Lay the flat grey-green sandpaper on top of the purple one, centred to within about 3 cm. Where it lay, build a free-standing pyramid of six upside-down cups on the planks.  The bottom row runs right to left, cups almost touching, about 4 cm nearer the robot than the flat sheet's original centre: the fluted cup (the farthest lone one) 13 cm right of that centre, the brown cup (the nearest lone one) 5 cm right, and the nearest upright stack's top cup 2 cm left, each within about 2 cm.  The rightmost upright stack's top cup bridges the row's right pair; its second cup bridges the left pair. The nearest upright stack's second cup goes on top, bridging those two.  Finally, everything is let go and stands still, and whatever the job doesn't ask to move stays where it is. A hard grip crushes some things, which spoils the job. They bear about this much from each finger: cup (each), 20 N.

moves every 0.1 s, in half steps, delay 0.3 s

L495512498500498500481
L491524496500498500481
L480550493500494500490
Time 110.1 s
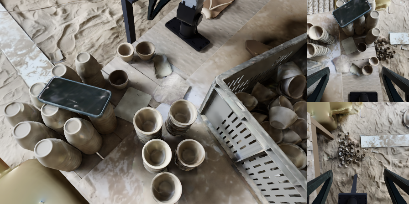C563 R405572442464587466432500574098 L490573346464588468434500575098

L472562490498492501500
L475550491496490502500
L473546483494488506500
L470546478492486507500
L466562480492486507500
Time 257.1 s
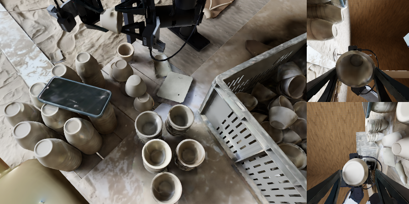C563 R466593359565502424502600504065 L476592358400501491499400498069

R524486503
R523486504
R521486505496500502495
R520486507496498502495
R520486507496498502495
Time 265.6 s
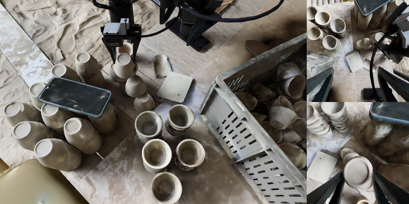C563 R480610336502580440400500498054 L512579332465589471434498575083

R501484502
R499484503
R498480501
R500480500
R500486500
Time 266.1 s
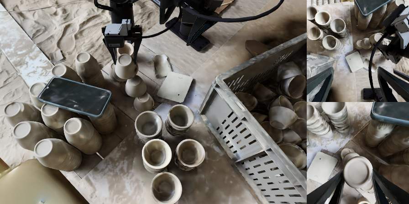C563 R481610336501579439400500498054 L512579332465589471434498575083

R500492500
hold
hold
hold
hold
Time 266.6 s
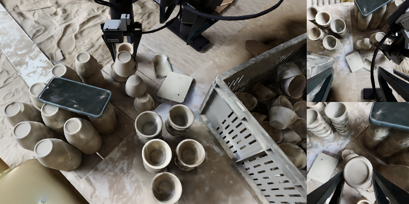C563 R480607336501578438400500498054 L512579332465589471434499575083

hold
R500504500
R500506500
R500514500
R500520500
R500522500
R500520500
R501516497
R500518500
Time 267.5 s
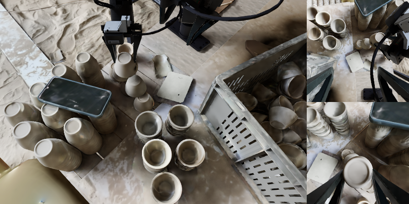C563 R480609336501578438400500498054 L512579332465589471434499575083

R500518500
R500516500
R500508500
R500504500
R500504500
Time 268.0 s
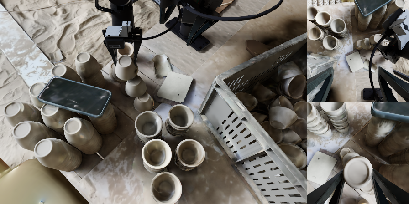C563 R480612336501579438400500498054 L512579332465589471434499575083

hold
hold
R501504502
R500506500
R500504500500500500514
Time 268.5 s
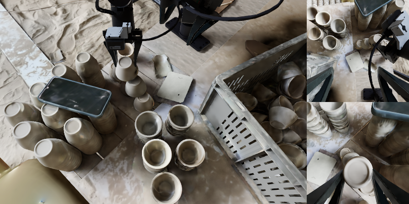C563 R480613336501578438400500498054 L512579332465589471434499575083

R500502500500500500512
R500502500500500500507
R499504503
R500510504
R500510504
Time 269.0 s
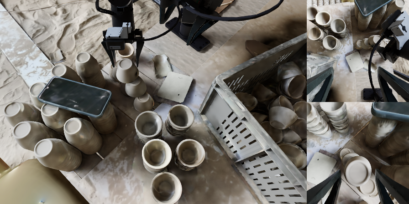C563 R480613336501578437400500498066 L512579332465589471434499575083

R499502507
R499492507
R498474517
R496458525
R485442547
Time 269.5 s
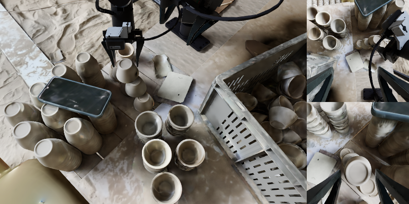C563 R480613336501578437400500498066 L512579332465589471434499575083

R473438563
R460454577
R454476582507500501500
R444496581509500500500
R442504577509498500500
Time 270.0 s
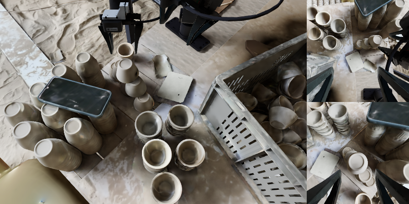C563 R479603342501576435400500498066 L512579332465589471434499575083

R446504577507498501500
R454498571
R465496553
R471498543502494499500
R474504537504494498500
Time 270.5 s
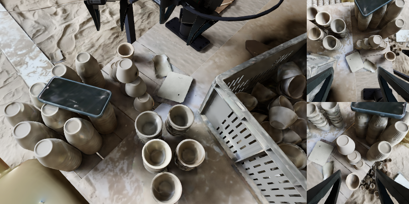C563 R469599359499578437400499500066 L512579332465589471434499575083

R476510536505494497500
R480506527504496498500
R486506524504496498500
R488508520504496498500
R488508520505496497500
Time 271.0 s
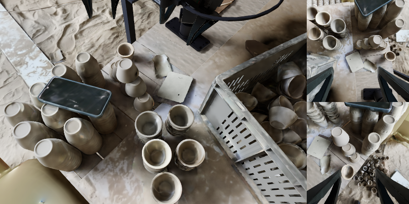C563 R463597368499577436400499500066 L512579332465589471434499575083

R487508518505496497500
R487508518506496499500
R488512520506496499500
R492514518506496499500
R494514515506498499500
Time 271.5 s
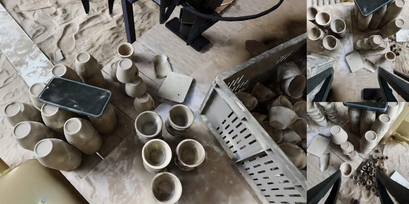C563 R461595371500576435400499500066 L512579332465589471434499575083

R498514508506498499500
R498514505505498497500
R498514505507498496500
R498514505505498497500
R497512504506498499500
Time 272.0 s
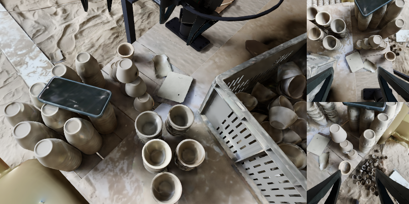C563 R460595372500576435400499499066 L512579332465589471434499575083

R497510504
R498510501
R499506498
R499504498
R500504496
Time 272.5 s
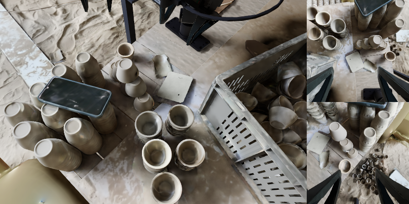C563 R460596373501577437400500498066 L512579332465589471434499575083

R500502496
R500500496
R500496496
R500494496
R500492496
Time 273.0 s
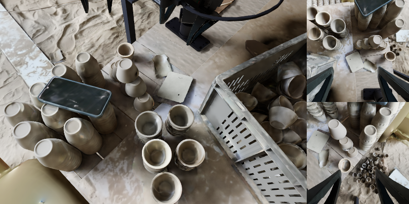C563 R460597374501579438400500498066 L512579332465589471434498575083

R499494498
R499496498
hold
hold
hold
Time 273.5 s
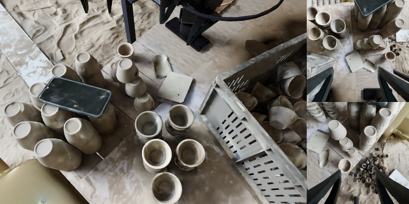C563 R460597373501578438400500498066 L512579332465589471434498575083

hold
hold
hold
hold
hold
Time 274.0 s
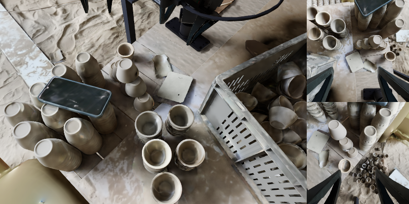C563 R460597373501578438400500498066 L512579332465589471434498575083

hold
hold
hold
hold
hold
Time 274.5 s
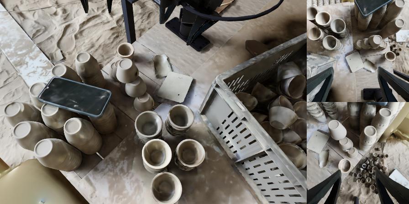C563 R460597373501578438400500498066 L512579332465589471434498575083

done
